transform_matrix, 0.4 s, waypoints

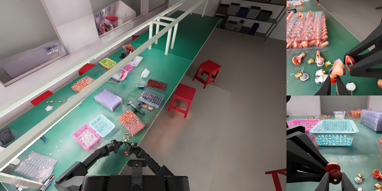R 374 123 63, 57 82 3, 82 -57 -2, 14. L 382 157 50, 55 -79 -27, -82 -57 -2, 6. Camera -76 -22 1215, 66 -1 -75, 1 -100 1
right matrix: -0.001 0.825 0.565 0.374 -0.035 -0.565 0.824 0.123 0.999 -0.018 0.029 0.063; gripper: 0.014
left matrix: 0.139 -0.824 0.549 0.382 -0.231 -0.566 -0.792 0.157 0.963 -0.016 -0.269 0.050; gripper: 0.006

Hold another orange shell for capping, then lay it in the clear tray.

right matrix: -0.007 0.828 0.561 0.378 -0.039 -0.560 0.827 0.132 0.999 -0.016 0.037 0.066; gripper: 0.010
left matrix: 0.141 -0.827 0.544 0.382 -0.233 -0.562 -0.794 0.156 0.962 -0.015 -0.272 0.051; gripper: 0.000
